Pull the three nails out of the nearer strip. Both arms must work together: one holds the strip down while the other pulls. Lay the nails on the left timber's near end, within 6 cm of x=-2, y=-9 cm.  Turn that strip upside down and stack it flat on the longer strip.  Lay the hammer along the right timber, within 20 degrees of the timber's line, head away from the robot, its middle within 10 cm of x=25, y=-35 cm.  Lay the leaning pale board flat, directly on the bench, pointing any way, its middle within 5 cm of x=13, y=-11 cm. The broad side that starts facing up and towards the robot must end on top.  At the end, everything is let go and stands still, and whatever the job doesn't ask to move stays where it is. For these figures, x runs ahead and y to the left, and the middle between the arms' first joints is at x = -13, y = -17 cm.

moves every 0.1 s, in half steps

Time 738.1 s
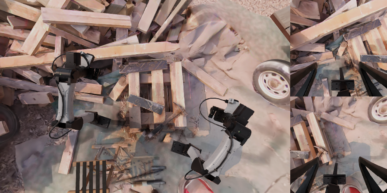C578 R608714276513589544595501469098 L421714338514589544596500470098

R472514505502488502500 L519512490500512498460
R447528510507476503500 L535522479502524498460
R435530510509472502500 L544522475503530495460
R425526510511468504500 L553514468509536492473
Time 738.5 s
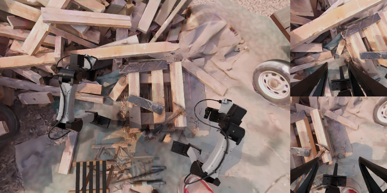C578 R602719277509589546598502479098 L425719336517590540593499463042

R419526513513464506500 L557514467509538492484
R423526514512466508500 L555514467507538493500
R421528513512464508500 L557516469506538491500
R417532514512462508500 L559518467506540491500
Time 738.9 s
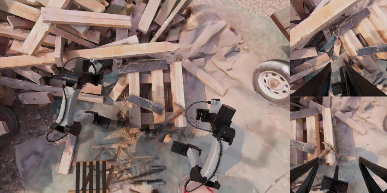C578 R590725279499586551600504496098 L433724331526589538585497447033

R421528511510464508500 L555516467506538491500
R419528511510466508500 L557514467506540491500
R417530514512464508500 L559516467508540490500
R420530509510466508500 L555516467506538491500
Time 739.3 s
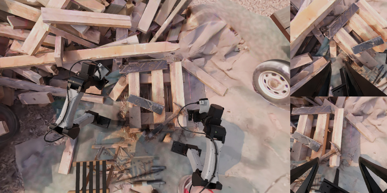C578 R578731281487583554599506515098 L441729326535588533574496433033

R420530507510466508500 L554516463506540491500
R418530509510464508500 L558516465506540491500
R422528507508466509500 L555514465506538491500
R421530505508466509500 L555516465504538489500
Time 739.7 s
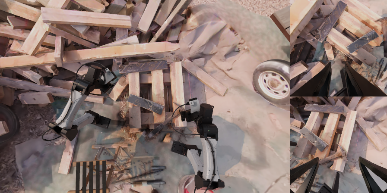C578 R566736284476581554594507533098 L448734322542587527561495421033

R418532505510464508500 L556518463506540489500
R423530504508466509500 L554516463506538489500
R421530503508464509500 L554516461504540489500
R418534505508462509500 L554516461504540489500
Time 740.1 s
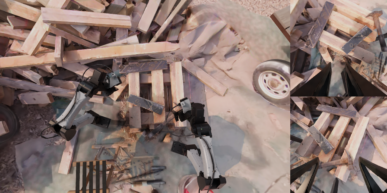C578 R555741286464576554587506549098 L456739317549585520546495411033

R421538503505464507500 L552514464504538489500
R421540501503464507500 L554518463504540489500
R419538503505462507500 L556520463504540489500
R423538500503464506500 L552522464500538492500
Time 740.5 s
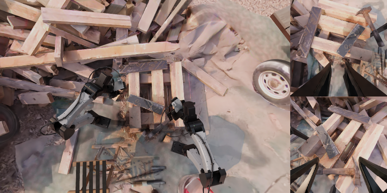C578 R543747288453573550577505564098 L464743313554583512529496404033

R425544500503462506500 L552526462500540492500
R423548500505460507500 L554528463502542491500
R433546498505462507500 L548526464500538492500
R436554494503460506500 L546530465500540492500
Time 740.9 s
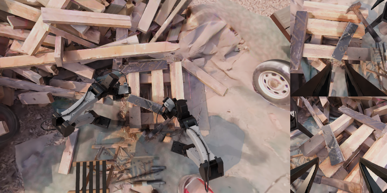C578 R532755290444570544564504577098 L471749309557582503511496401033

R436558498505458507500 L549534466500542490500
R444556494505462505500 L543532468500540490500
R451562489503462506500 L539534468500540492500
R456558492505462507500 L537530471500538490500
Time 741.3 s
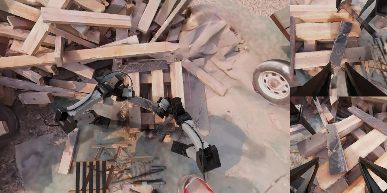C578 R525764292436567537551501586098 L477755306558581493494496400033

R460558491503464506500 L535530471500536490500
R467548486503468506500 L528522474500530490500
R475524486503476506500 L524520477500528492500
R481508485501484506500 L523518479500526492500
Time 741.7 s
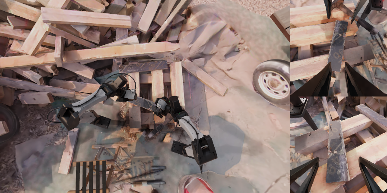C578 R522771293432567530541500591098 L480760304558580487483497402033

R486502488501488506500 L521518480499524492500
R488502488499492504500 L519514482499522492500
R490502488499492504500 L519510482499520492500
R490504490497494505500 L519508482500520492500
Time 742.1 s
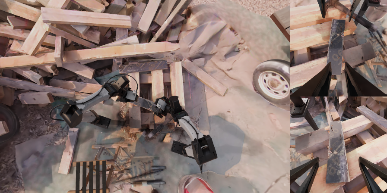C578 R521771293431566530539499592098 L482764303557580482474497403033

R490504490497494505500 L517508483498518490500
R490504490497494505500 L515510485499518492500
R490504490497494505500 L514506485499514492500
R490504490497494505500 L512500488499512492500
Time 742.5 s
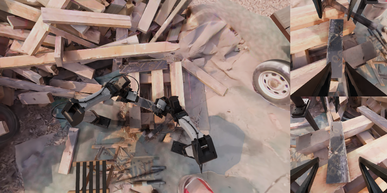C578 R521771292430566529538500592098 L483766302557579480469498405033

R492502491498494502500 L510496486499510492500
R495500493 L510496488497508494500
R495500497 L508496488497508494500
L508494488497508494500
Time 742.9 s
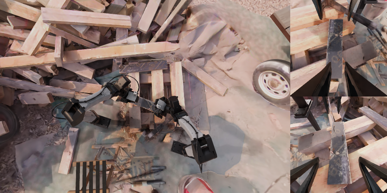C578 R520771292429565527537501593098 L483766302557579479468498405033

L510494488497508494500
L510492488497506494500
L508492488497506494500
L508492490497506494500
L508492490497506494500
L508492490497506494500
L508492490497506494500
L508492490497506494500
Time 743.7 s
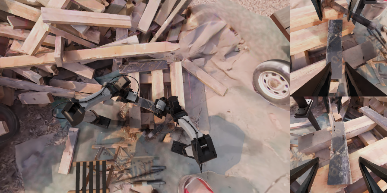C578 R520772291429565527536501593098 L484766302557579479468498405033

L509494492497506494500
L507494495499504496500
L506494497
L504494499
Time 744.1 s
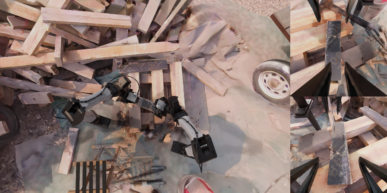C578 R520772291429565527536501593098 L484766300558578477466497406033

L504494501
L504494501
L504494501
L504494501
L504494501
L502494502
L502494502
L502496502
R500526502 L509524502
R498548502 L511546504
R502564498 L506566497
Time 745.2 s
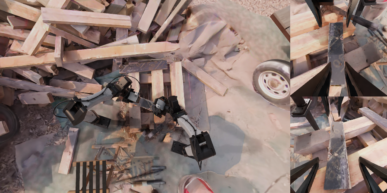C578 R519775293429564528536499593098 L487769302560577478465501406033

R504550489494500499500 L494554491493500505500
R504538491 L495542493495500505500
R503530495 L497538494
R503534493 L495540495
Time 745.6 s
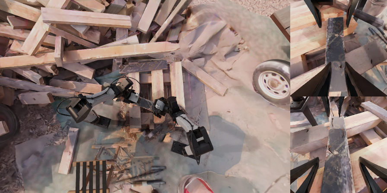C578 R519781293429564527536500593098 L487775302560577477464500407033

R504532491 L493538493497500505500
R505526493 L493532493
R505524493 L493528493
R505524493 L491528494
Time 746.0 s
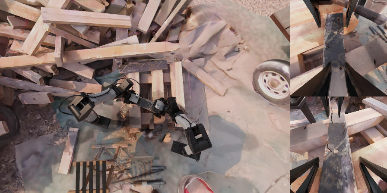C578 R519785293429564527536500593098 L487779301560577477464500407033

R505524493 L491528496
R505524493 L493528495
R505518493 L493524495
R506514491 L491518494
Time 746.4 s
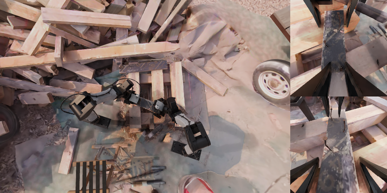C578 R519787293429565527536501593098 L487782301559577477464499407033

R505508493 L491514494
R505506493 L493512495
R505506495 L493510497
R505506495 L493510497
R505506495 L493510495
R505506495 L493510497
R505506495 L493510497
R505506495 L493510497
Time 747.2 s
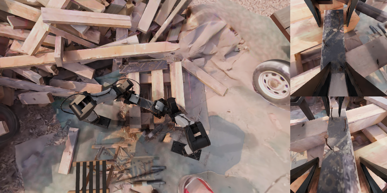C578 R519788292429565527536501593098 L487782301559577477464499407033

R504504497 L493510497
L493510497
L493508497
R502502498 L496506499
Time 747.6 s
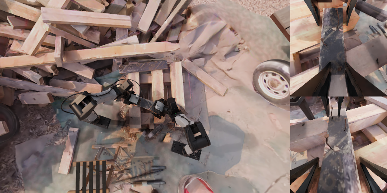C578 R519788292429565527536501593098 L487783301559577476464498407033

hold
hold
R504502499
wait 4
R500502498500500498460 L498500500500498500468
R500502498500500498460 L498500500500498500468
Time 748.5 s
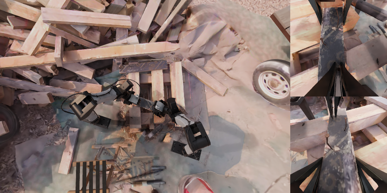C578 R519788292429565527535500594076 L487783300559577476464498407007

R502502500500500498460 L500500500500498500490
R502502500500500498460
R502502500498500498460
R502502500498500498460
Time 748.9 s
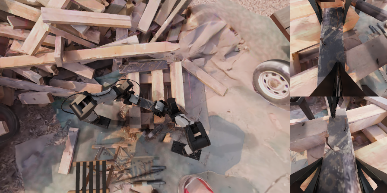C578 R519788292429565527535500594075 L487783300559577476464498407003

R509514492495502495490
R515528485490504492490
R522542478485506486490
R527554471483508483490
R532564465480508479490
R541578460475510476490
R539576460475510476490
R537574460475510476490
R537574460477510476490 L503484504
R539574460475510476490 L507470505
R540574462477510476490 L512454508
R540574462477510476490 L516438511
R540574464477512476490 L522426518503498495498
